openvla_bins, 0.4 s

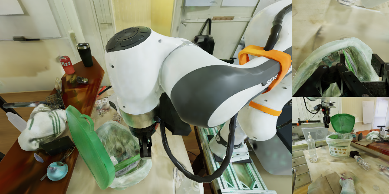R 4 159 431, 9 71 69, 6 69 -72, 51. Camera 727, 0 -73 -68

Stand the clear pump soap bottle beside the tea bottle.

152 133 122 124 183 128 146
